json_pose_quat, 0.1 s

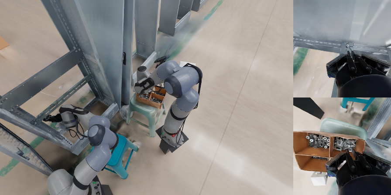R 421 -387 104, 4 0 -100, 74 68 2, 19. L 642 438 136, 49 86 -13, -4 17 99, 13. Camera -227 20 1208, 44 -31 -84, -58 -82 0
{"right": {"position": [0.421, -0.387, 0.104], "rotation": [0.016, 0.402, 0.916, 0.006], "gripper": 0.019}, "left": {"position": [0.642, 0.438, 0.136], "rotation": [0.206, 0.152, 0.735, 0.628], "gripper": 0.013}}

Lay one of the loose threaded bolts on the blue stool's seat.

{"right": {"position": [0.418, -0.383, 0.097], "rotation": [0.008, 0.413, 0.911, 0.016]}, "left": {"position": [0.652, 0.451, 0.128], "rotation": [0.214, 0.150, 0.732, 0.630], "gripper": 0.000}}
